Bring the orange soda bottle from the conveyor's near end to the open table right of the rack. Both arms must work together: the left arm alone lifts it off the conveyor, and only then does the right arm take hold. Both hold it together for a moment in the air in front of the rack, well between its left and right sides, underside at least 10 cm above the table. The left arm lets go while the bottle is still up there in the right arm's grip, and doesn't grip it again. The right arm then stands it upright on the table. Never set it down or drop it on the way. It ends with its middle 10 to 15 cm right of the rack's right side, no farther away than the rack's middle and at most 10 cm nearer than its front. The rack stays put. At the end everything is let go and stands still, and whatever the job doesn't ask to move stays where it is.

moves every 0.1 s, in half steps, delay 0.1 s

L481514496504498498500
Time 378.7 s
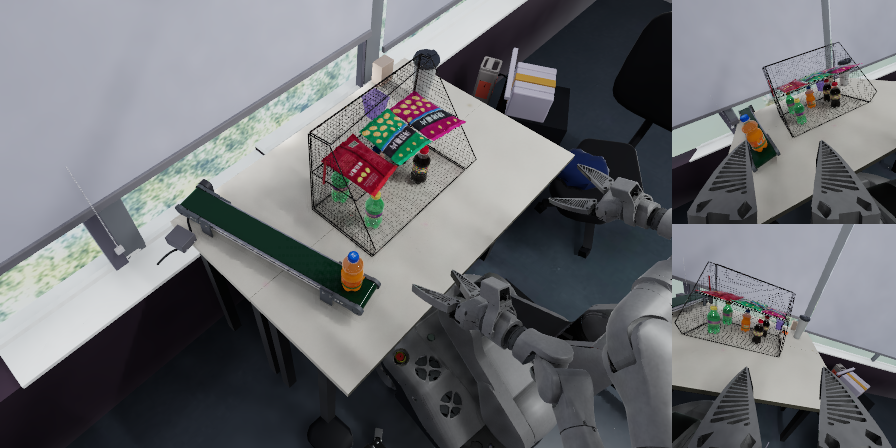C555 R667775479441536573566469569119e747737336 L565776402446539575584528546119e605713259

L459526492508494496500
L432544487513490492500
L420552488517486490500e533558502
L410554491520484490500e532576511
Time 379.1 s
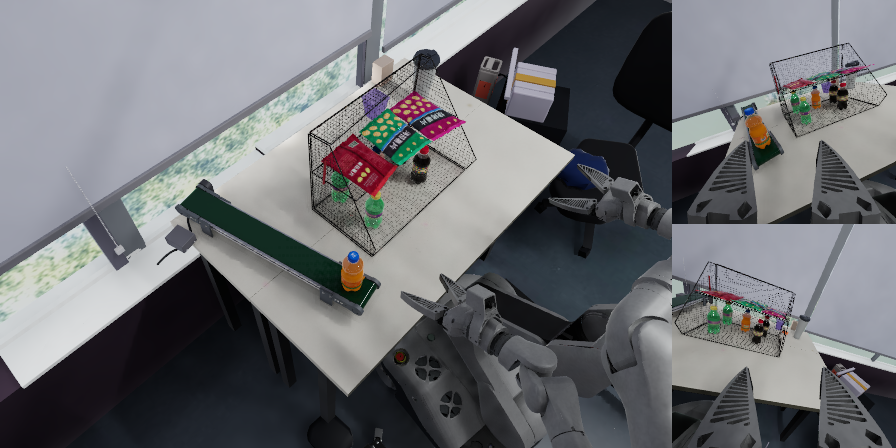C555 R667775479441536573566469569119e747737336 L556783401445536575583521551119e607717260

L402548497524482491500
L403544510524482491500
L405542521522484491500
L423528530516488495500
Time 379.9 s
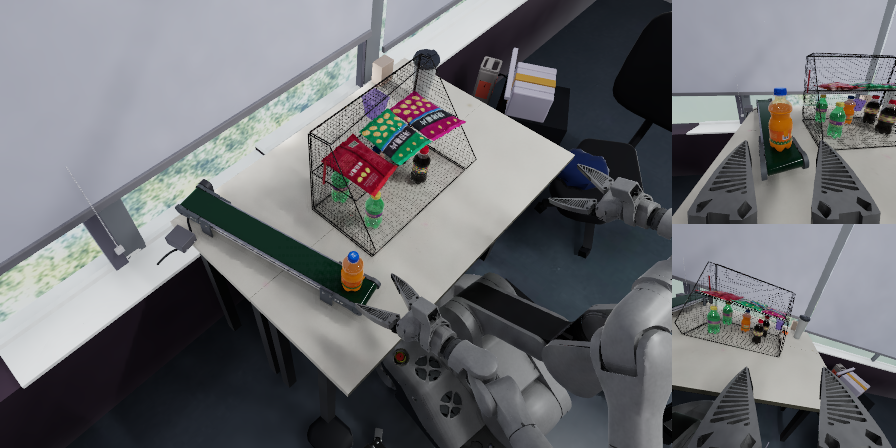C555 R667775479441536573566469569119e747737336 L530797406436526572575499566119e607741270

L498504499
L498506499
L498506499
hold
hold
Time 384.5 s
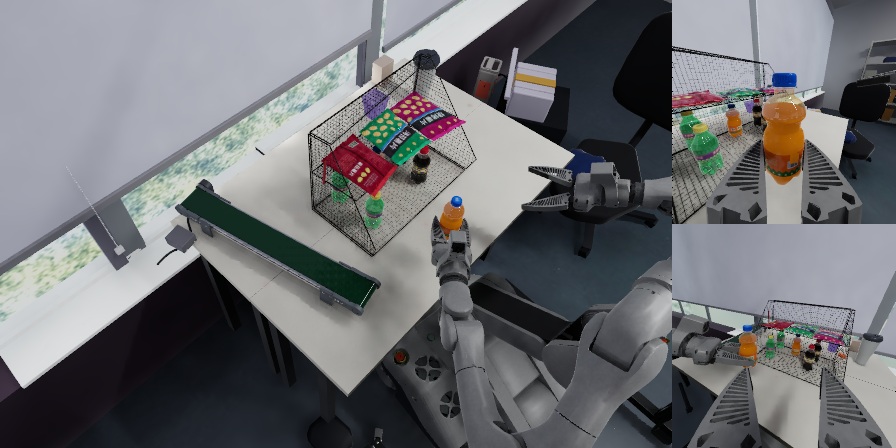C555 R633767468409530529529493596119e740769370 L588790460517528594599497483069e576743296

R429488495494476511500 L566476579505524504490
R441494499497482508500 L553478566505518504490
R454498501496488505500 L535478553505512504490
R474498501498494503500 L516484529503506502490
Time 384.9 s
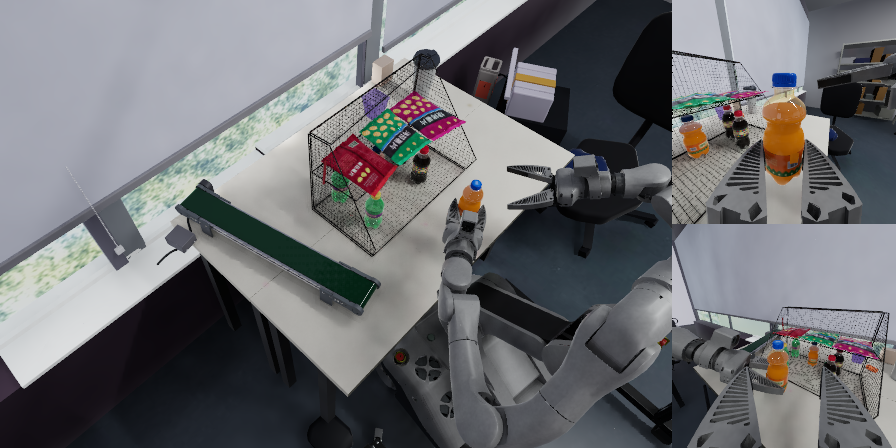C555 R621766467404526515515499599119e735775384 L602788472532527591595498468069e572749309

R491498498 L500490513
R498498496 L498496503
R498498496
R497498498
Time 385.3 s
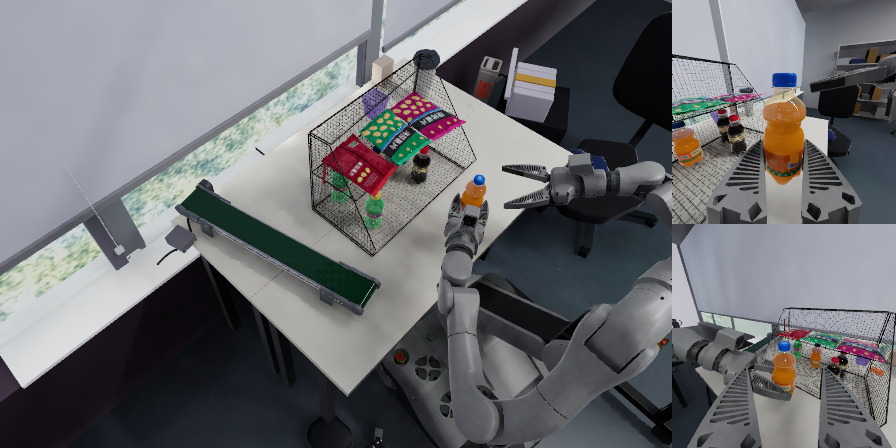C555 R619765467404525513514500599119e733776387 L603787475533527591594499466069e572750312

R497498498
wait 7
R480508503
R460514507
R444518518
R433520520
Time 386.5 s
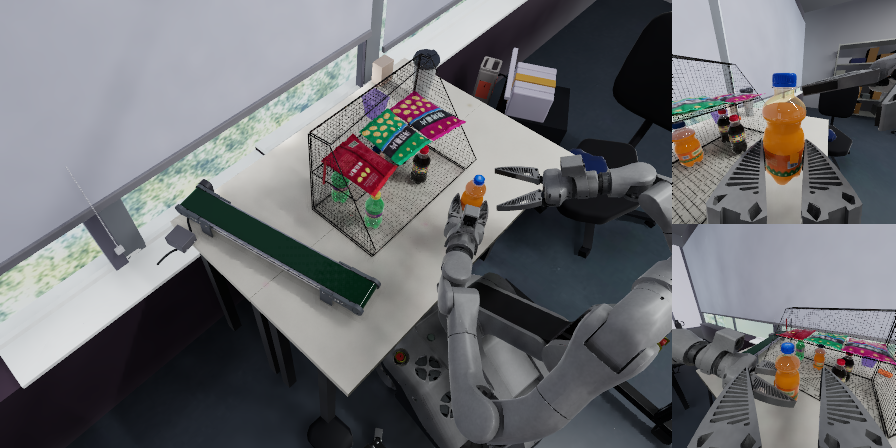C555 R612767467404525512512501599119e730777388 L603787475533527591594499466069e572750312

R437516521
R446512520
R463508517
R475504514
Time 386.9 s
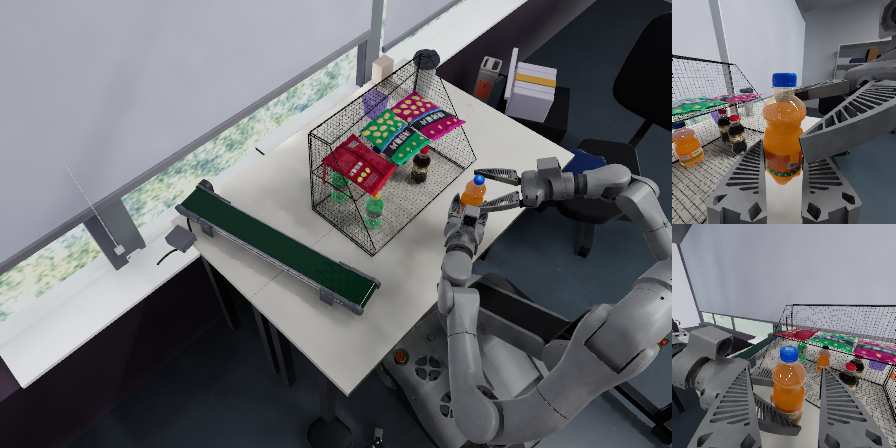C555 R600771469404525512512501599119e725778393 L603787475533527591594499466069e572750312

R487498510
R496496509
R500498507
R501500506
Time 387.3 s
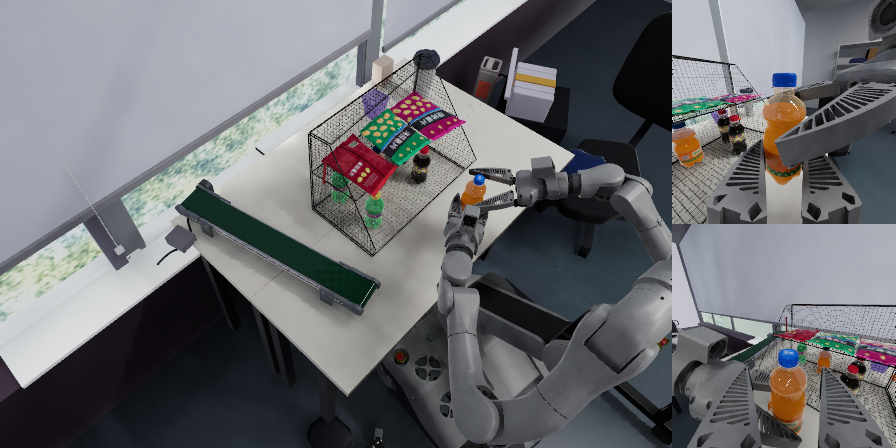C555 R598771470404525512513500599119e723778394 L603787475533527591594499466069e572750312

R501500506
R501500506
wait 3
R500500500500500500460
R500500500500500500460
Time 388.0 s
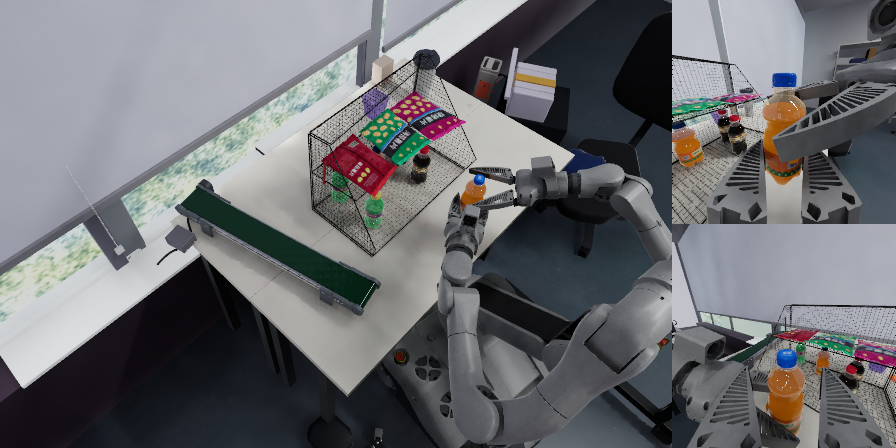C555 R598771470404525513513500599109e723778394 L603787475533527591594499466069e572750312

R500500500500500500460
R500500500500500500464
R501500498500498500474
R501500498500498500476
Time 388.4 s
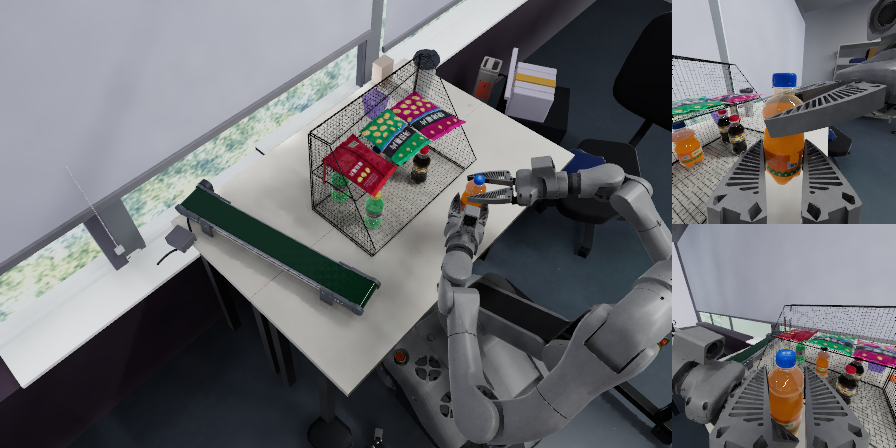C555 R598771471404525513513500599063e723778394 L603787475533527591594499466069e572750312

R501500498500500500477
R501500498500500500477
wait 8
L498500499500500500540
L498500499500500500540
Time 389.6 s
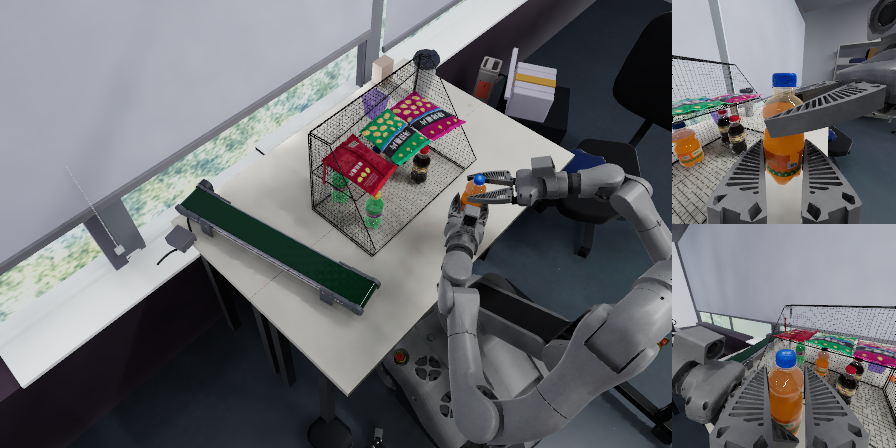C555 R598771470404525513513499599063e723778394 L603787475533527591594499466072e572750312

L495496484500500500540
L491496468498500499520
R514500518500504500490 L486494442497500498510
R531502533500506500490 L483492423
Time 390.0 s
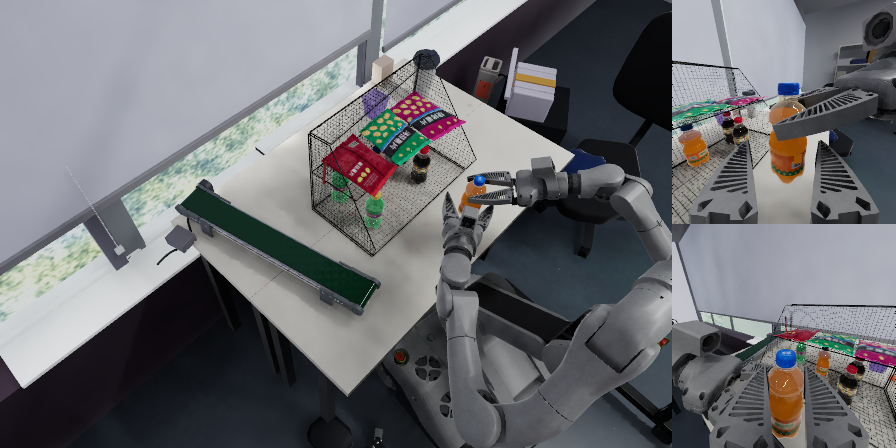C555 R598772471404525513513500599063e723778394 L600784471532526591594500467117e571747308

R551502552500510500490 L484496411
R564504565500514500490 L485498407
R570506574500518500490 L494504421
R570508574499520502490 L502512437495504496500
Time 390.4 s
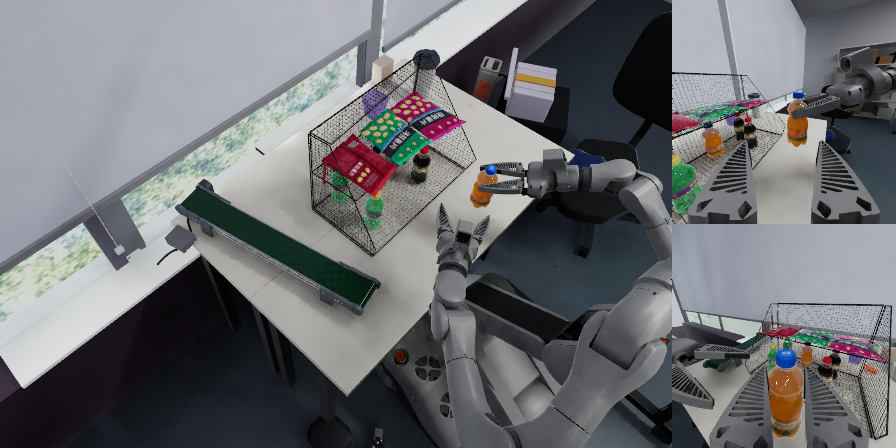C555 R610772483406525521522499598063e725778393 L593778456531525592595501467118e572736295

R571508575499522502490 L505512464
R572508578500524500490 L506514485
R569508581502524501490 L501510496
R568508583502524501490 L500506497
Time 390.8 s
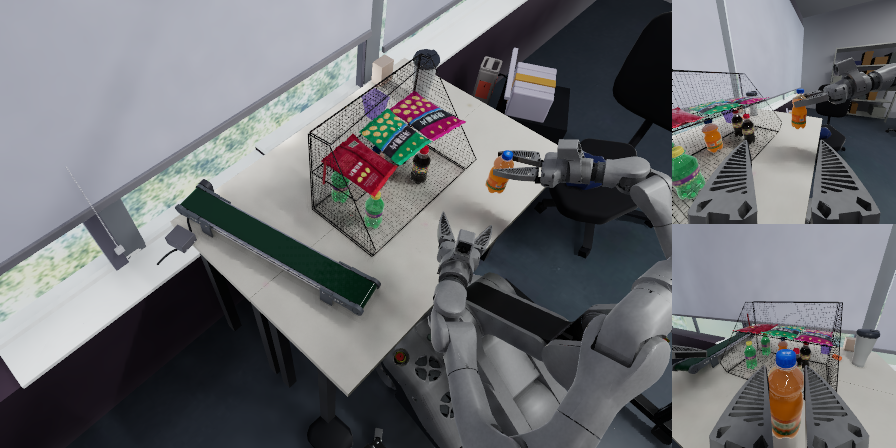C555 R625774499410525536537500593063e725778392 L594779450533526591594500466118e573731291

R567510584499526502490 L500506497
R565508588499526502490 L500506497
R561508592502526501490 L498506499
R559510596502524501490 L498506499
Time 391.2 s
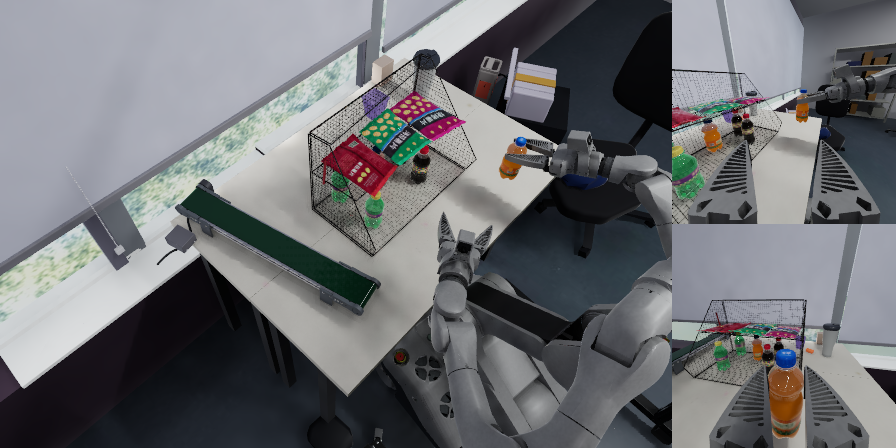C555 R639777516418526552553500585063e723778392 L594779450533526591594499466118e573731291

R551512600502524501490 L497504498
R544512602502524501490 L496504499
R524516605502522501490 L496504499
R506522609503520500490
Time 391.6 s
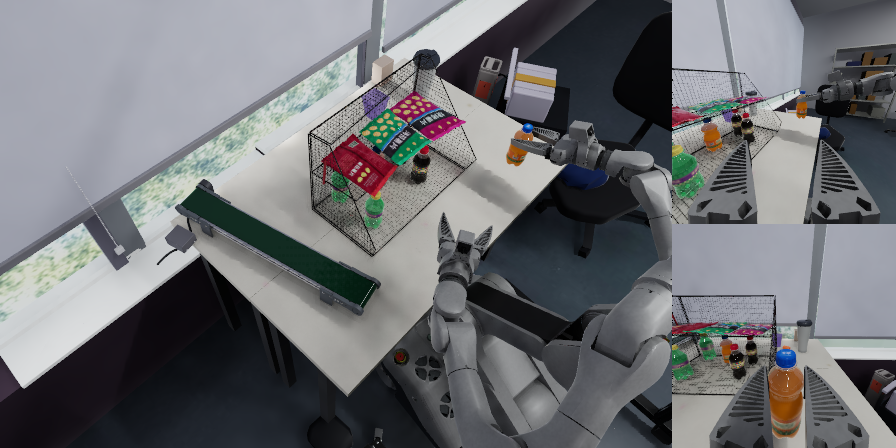C555 R649782535428526564567500574063e718779398 L594779450533526591594499466118e573731291

R491536600503516500490
R482548591503512502490
R483564570502506501490
R484574553
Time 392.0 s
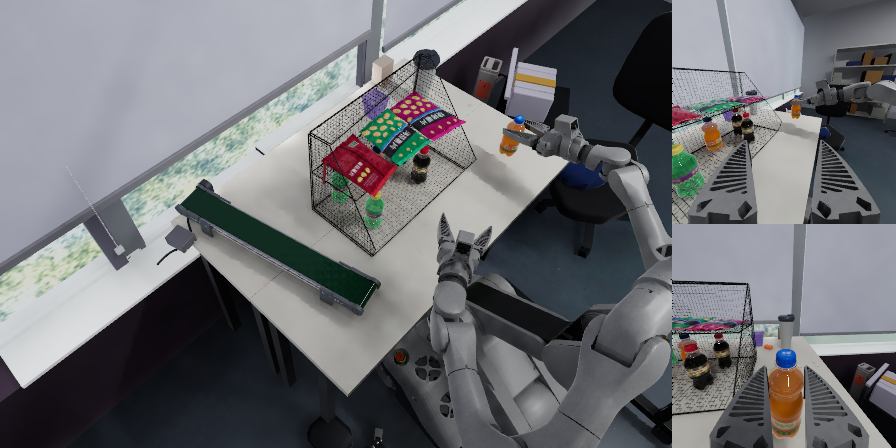C555 R649792554435526572574500567063e710778407 L594780450533526591594499466118e573731291

R490562530
R494544515
R495524506
R495510504
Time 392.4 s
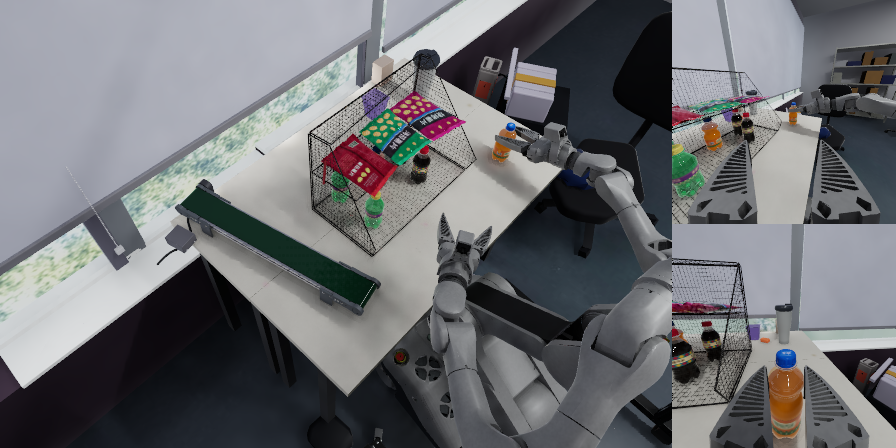C555 R648805559436526572574500567063e708777411 L594780450533526591594499466118e573731291

R496504502
R496504502
R496504502
R496504502
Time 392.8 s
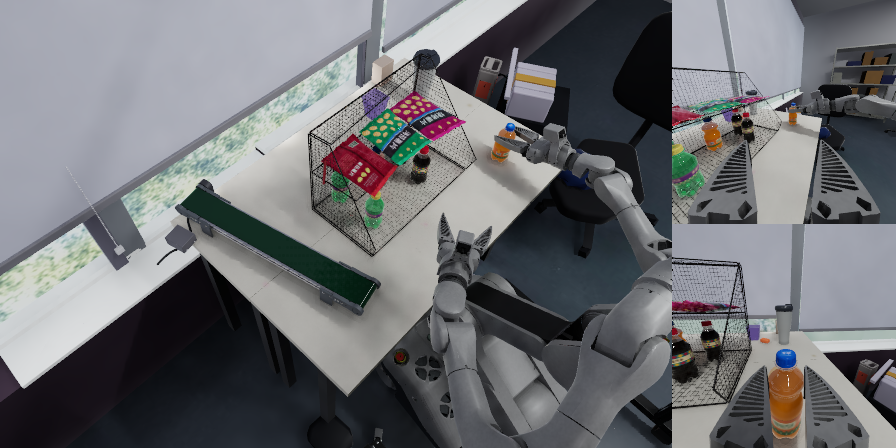C555 R647805559435525572574500567063e708777411 L594780450533526591594499466118e573731291

R497504500
R497504500
R497504500
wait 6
R500502497500500500540
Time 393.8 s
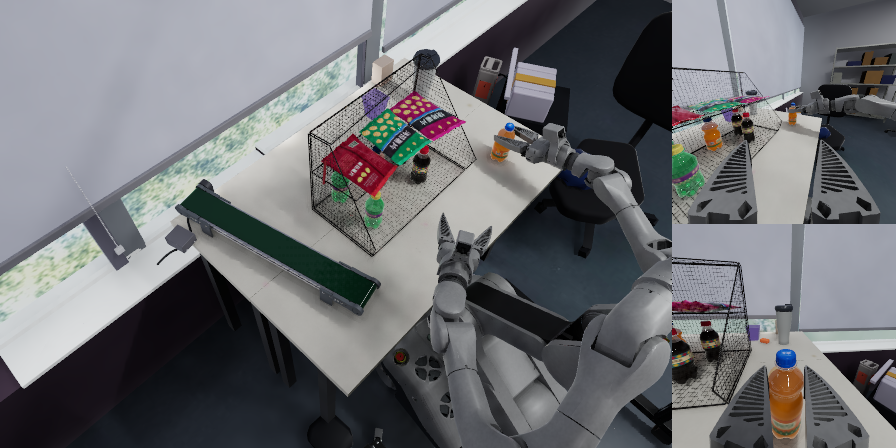C555 R647805560436525572575500567063e708777412 L594780450533526591594499466118e573731291

R500502497500500500540
R511498486500500500540
R521494475500500500525
R539486457500500500516
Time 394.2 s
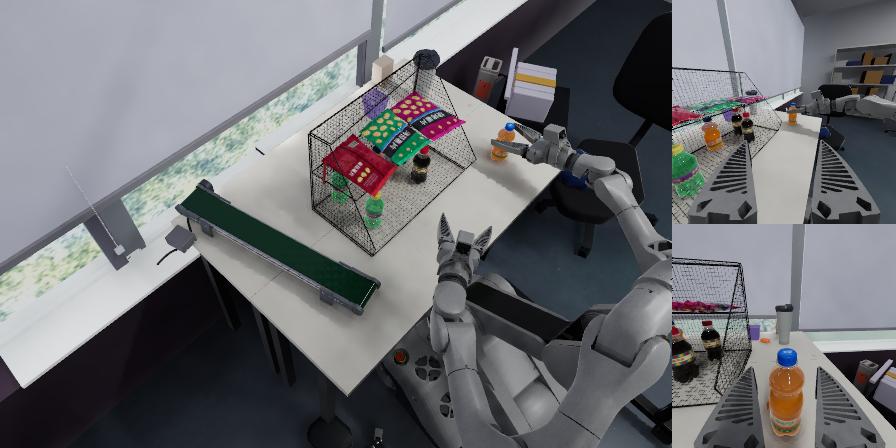C555 R648805558435525572574499567109e709778409 L594780450533526591594499466118e573731291

R556480442499500502506
R561480431
R562482429
R553486442
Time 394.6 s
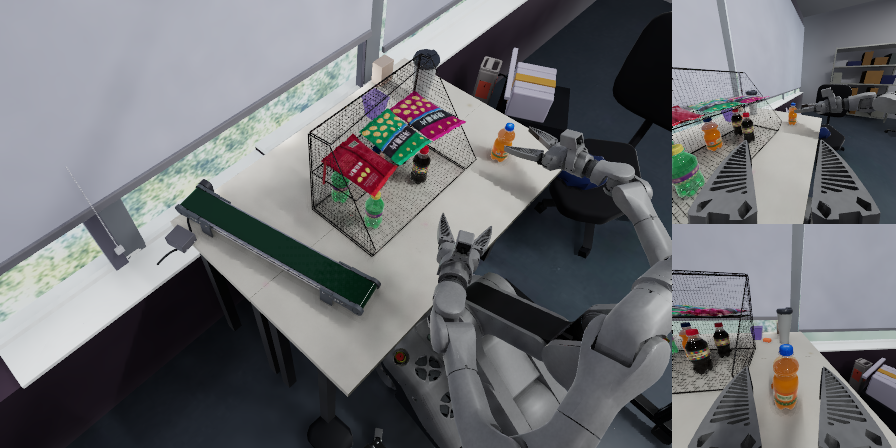C555 R657800547435524572574499567119e715779400 L594780450533526591594499466118e573731291

R542490454
R523494475
R512500491
R506498499
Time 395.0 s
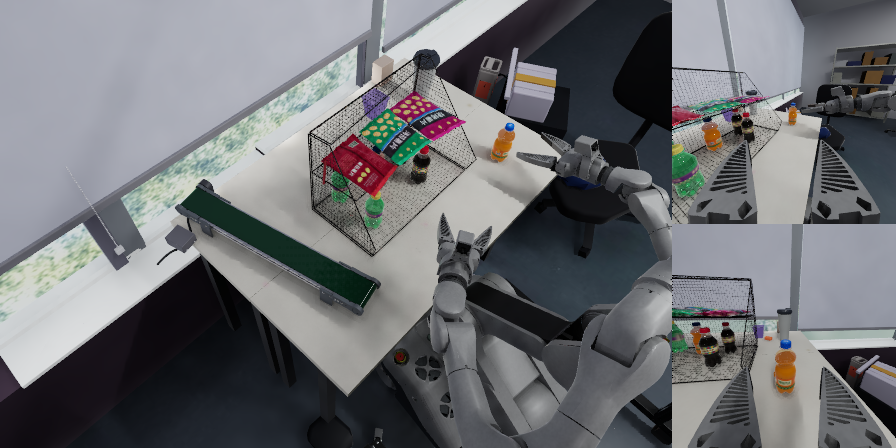C555 R664799539435525572574500567119e719778392 L594780450533526591594499466118e573731291

R506496499
R506496499
R506498499
hold
hold
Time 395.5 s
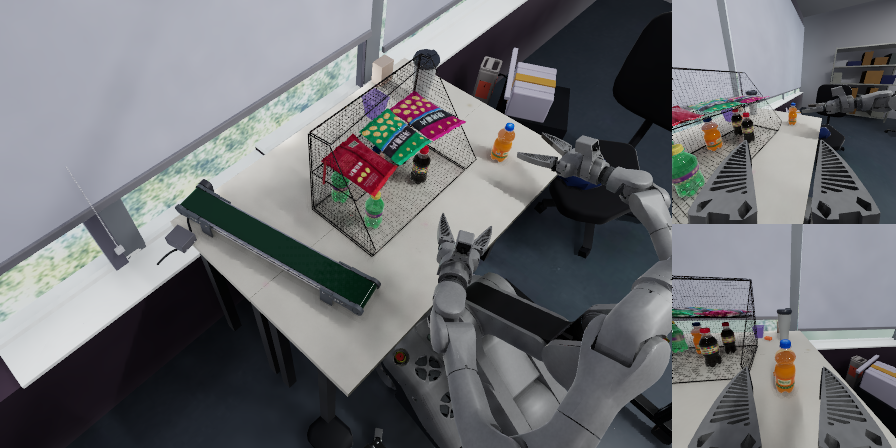C555 R664799539435525572574500567119e720778392 L594780450533526591594499466118e573731291

hold
hold
hold
hold
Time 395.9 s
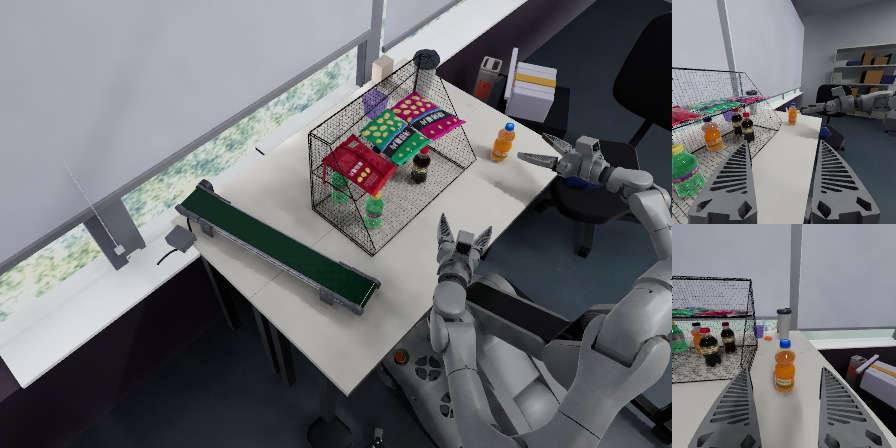C555 R664799539435525572574500567119e720778392 L594780450533526591594499466118e573731291

hold
hold
hold
hold
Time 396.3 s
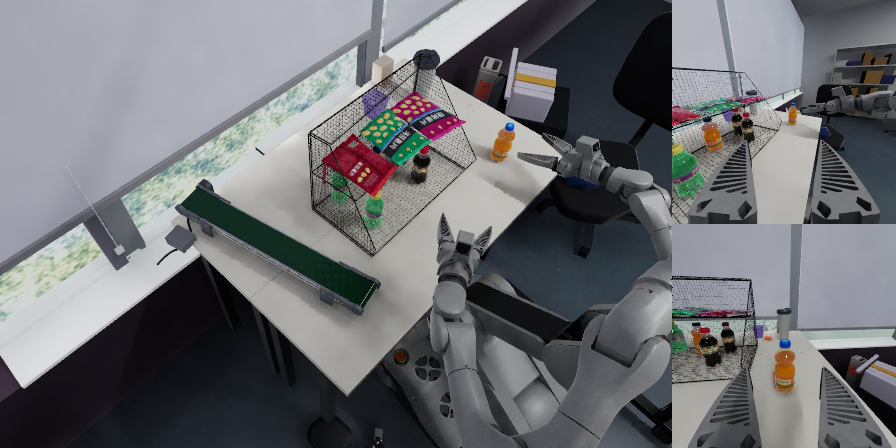C555 R664799539435525572574500567119e720778392 L594780450533526591594499466118e573731291

hold
hold
hold
hold
